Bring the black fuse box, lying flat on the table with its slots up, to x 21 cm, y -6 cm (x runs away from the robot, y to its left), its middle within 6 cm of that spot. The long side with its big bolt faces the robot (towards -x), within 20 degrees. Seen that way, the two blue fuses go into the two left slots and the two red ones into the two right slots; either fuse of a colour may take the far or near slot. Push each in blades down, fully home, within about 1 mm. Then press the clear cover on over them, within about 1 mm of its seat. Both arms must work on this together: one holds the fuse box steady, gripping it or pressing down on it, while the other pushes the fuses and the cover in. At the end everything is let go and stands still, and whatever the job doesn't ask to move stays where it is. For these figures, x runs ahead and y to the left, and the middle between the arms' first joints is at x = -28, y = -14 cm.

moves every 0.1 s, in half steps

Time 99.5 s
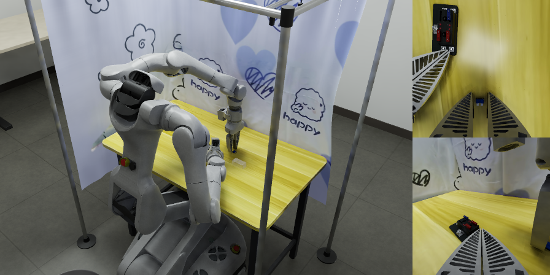C535 R505807673493535593600509504000e489765512 L532807671501600499567500574030e467675652

R502504499 L499506498
R502504499 L500504500e505500491
R502504499 L498504501
R502504499 L503500500
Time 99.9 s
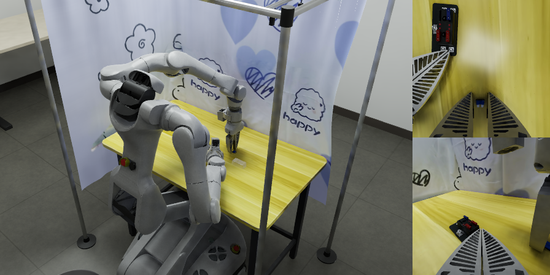C535 R505807673493535593600509504000e489765512 L532808671501600499567500574030e467675651

R502504499 L500502500
R502504499 L498502501503500500495
R502504499 L498502501501500502495
R502504499 L499502498500500500492
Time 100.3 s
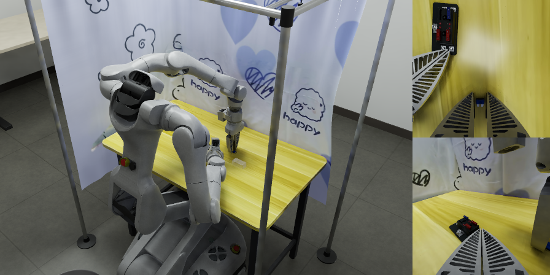C535 R505807673493535593600509504000e489765512 L532808671501600500567499575024e467676651

R502504499 L498502501500500500492
R502504499 L496502498500500500492
R502504499 L499500498500500500492
R502504499 L500500500500500500492
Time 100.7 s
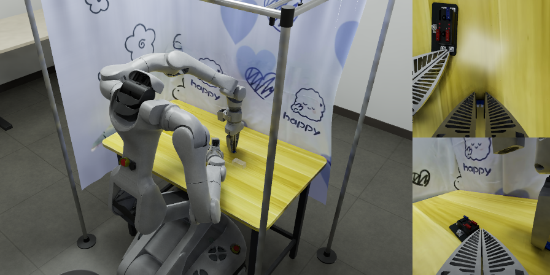C535 R505807673493535593600509504000e489765512 L532808671501600500567499574017e467675651

R502504499 L500500500500500500495
R502504499 L500500500500500500495
R502504499 L500490500500500500506
R502504499 L500482500
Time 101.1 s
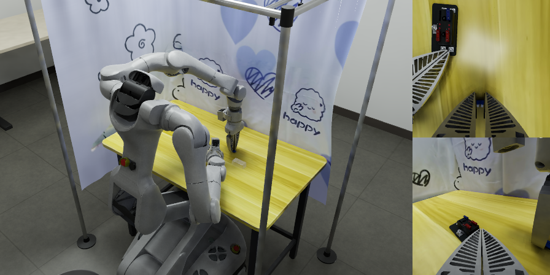C535 R505807673493535593600509504000e489765512 L532807671502600500567499574017e466674652

R502504499 L501472502503492487500
R502504499 L500466503505482475500
R502504499 L493460514507480471500
R502504499 L491460518506480469500
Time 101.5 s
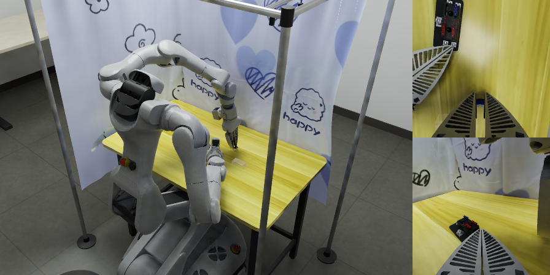C535 R505807673493535593600509504000e489765512 L533801672520598505557484581017e455666663

R502504499 L491460518503480469500
R502504499 L491462518502480470500
R502504499 L492462519500480469500
R502504499 L494464515499482467500
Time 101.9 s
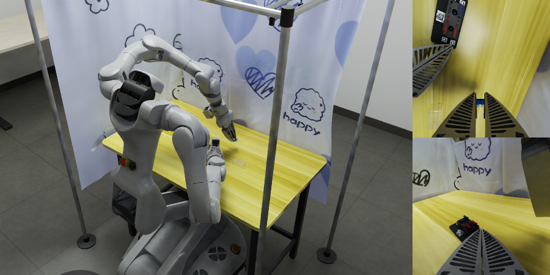C535 R505807673493535593600509504000e489765512 L532794675538592511542473587017e439664675

R502504499 L497468513498482466500
R502504499 L499468511496482467500
R502504499 L498472510495484465500
R502504499 L499474511495484465500
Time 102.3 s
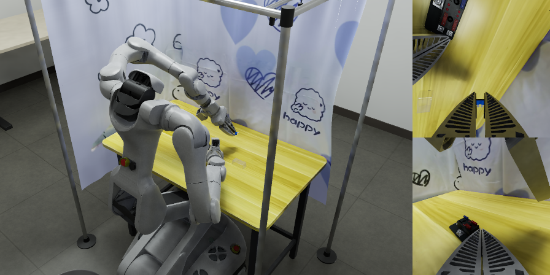C535 R505807673493535593600509504000e489765512 L532787678560578516521465591017e419670683

R502504499 L496480511493484467500
R502504499 L498482510492486465500
R502504499 L497490505494486464500
R502504499 L496494501492486465500
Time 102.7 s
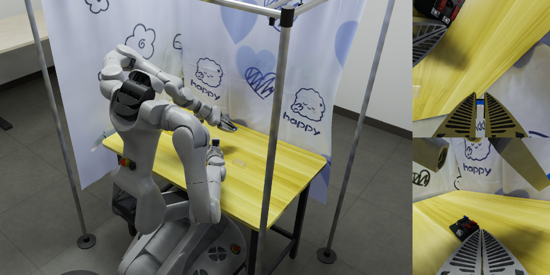C535 R505807673493535593600509504000e489765512 L533784681576562521502465594017e405680686

R502504499 L496500495459464472500
R502504499 L495504497426444475500
R502504499 L498502501417438475500
R502504499 L497506505417436477500
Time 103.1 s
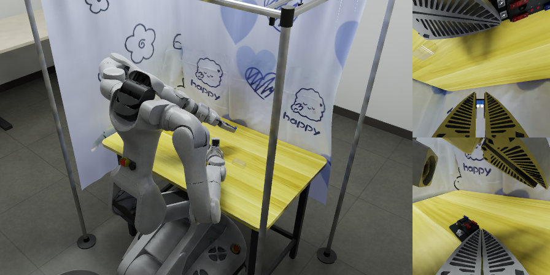C535 R505807673493535593600509504000e489765512 L532784679579558521463517591017e397690685

R502504499 L498504504417436477500
R502504499 L497502500417436477500e472556492
R502504499 L497502497417438477500e474556487
R502504499 L490518490415438479500
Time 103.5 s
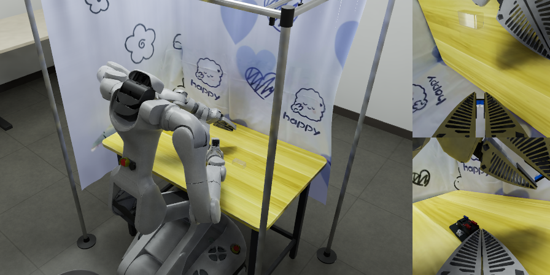C535 R505807673493535593600509504000e489765512 L533783679578559522438568538017e392699684

R502504499 L493512495417438477500
R502504499 L497506497417438477500
R502504499 L497506497418438479500
R502504499 L496508495418438479500
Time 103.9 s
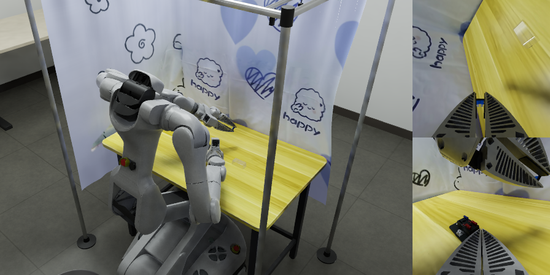C535 R505807673493535593600509504000e489765512 L534782680578559522451579463017e390707681

R502504499 L495512491417438480500e480568475
R502504499 L493516488418440479500e477584465
R502504499 L488530482448464491500
R502504499 L487534485447464492500
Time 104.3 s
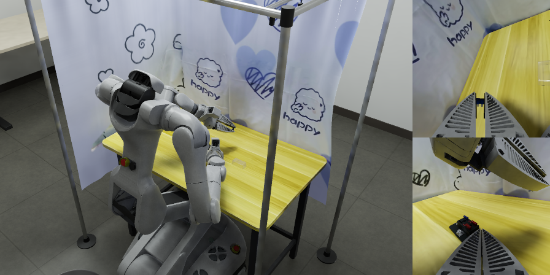C535 R505807673493535593600509504000e489765512 L534782679578559521478557421017e387717677

R502504499 L499506498425446481500
R502504499 L492522491414438480500
R502504499 L492530484414438480500e502638405
R502504499 L480528482455454483500e487608408
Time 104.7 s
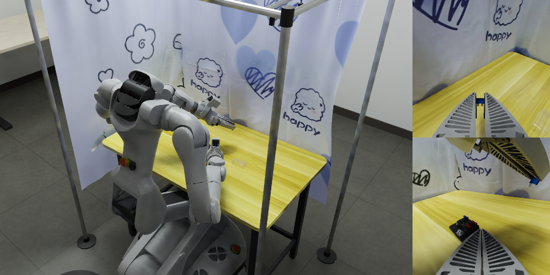C535 R505807673493535593600509504000e489765512 L533780682578558524527503404017e384739663

R502504499 L469528478494470487500
R502504499 L451510491509476485500
R502504499 L434510495510476484500
R502504499 L446510497508484491500
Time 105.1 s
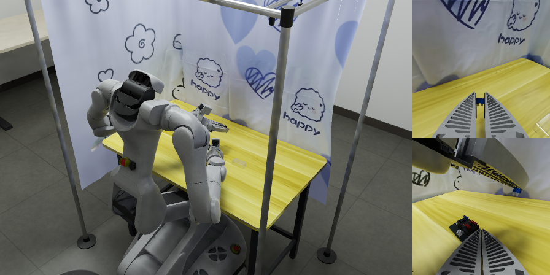C535 R505807673493535593600509504000e489765512 L523783681578549539544503410017e373747650

R502504499 L447512495505488491500
R502504499 L434504505510484487500
R502504499 L432510502507484489500
R502504499 L430514500507486489500
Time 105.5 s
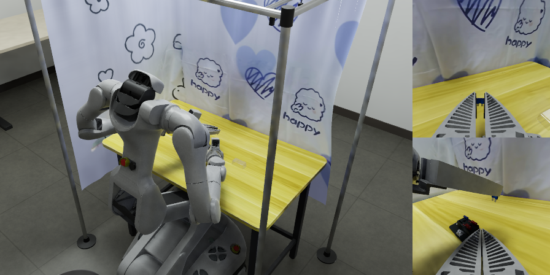C535 R505807673493535593600509504000e489765512 L512784681577539550553504415017e361745641

R502504499 L426510504510484487500e439488441
R502504499 L430516500508486488500e449490444
R502504499 L438522497507486486500
R502504499 L444516502509488485500
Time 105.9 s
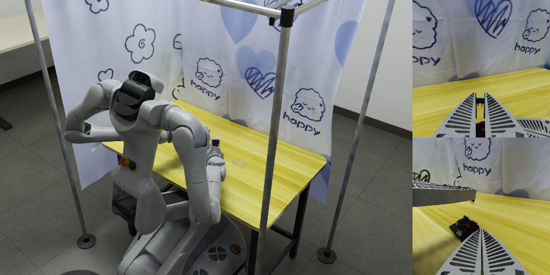C535 R505807673493535593600509504000e489765512 L499786682575528560561504421017e352743631

R502504499 L453518500505490488500
R502504499 L466512502505492491500
R502504499 L474510503507490489500
R502504499 L478510502507490486500
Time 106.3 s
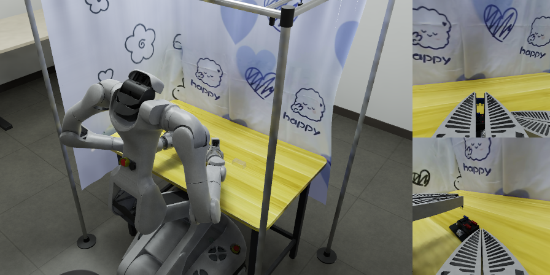C535 R505807673493535593600509504000e489765512 L492788682573519565566502425017e351745625

R502504499 L481510502507492486500
R502504499 L485506504507492489500
R502504499 L490502503505494493500
R502504499 L497502505
